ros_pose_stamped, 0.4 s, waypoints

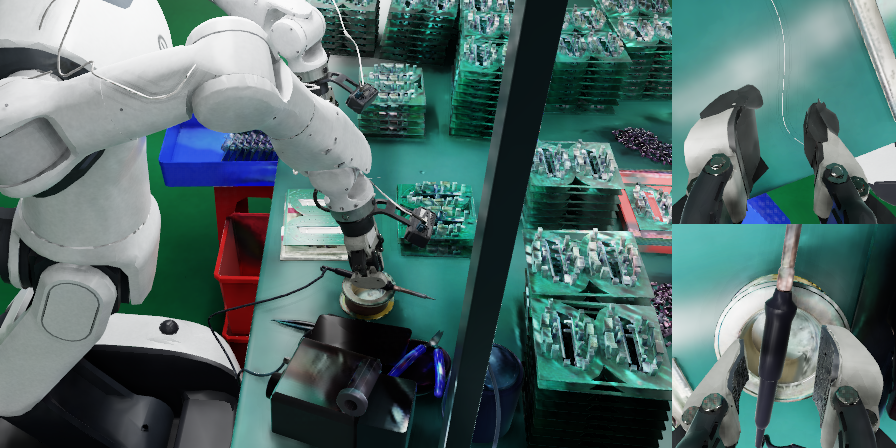R 464 -72 67, 29 -6 -95, -20 -98 0, 41. L 367 321 86, 26 -13 -96, -45 -89 0, 24. Camera 428 -1014 981, -3 76 -65, 100 4 0
right_pose: {position: {x: 0.4644, y: -0.0715, z: 0.0668}, orientation: {x: 0.983, y: -0.101, z: 0.150, w: 0.017}}
right_gripper: {position: 0.0411}
left_pose: {position: {x: 0.3671, y: 0.3205, z: 0.0859}, orientation: {x: 0.962, y: -0.230, z: 0.144, w: 0.032}}
left_gripper: {position: 0.0237}

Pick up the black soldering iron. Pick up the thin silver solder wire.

right_pose: {position: {x: 0.4568, y: -0.0711, z: 0.1087}, orientation: {x: 0.983, y: -0.102, z: 0.150, w: 0.015}}
right_gripper: {position: 0.0418}
left_pose: {position: {x: 0.3679, y: 0.3208, z: 0.0875}, orientation: {x: 0.962, y: -0.230, z: 0.146, w: 0.032}}
left_gripper: {position: 0.0245}
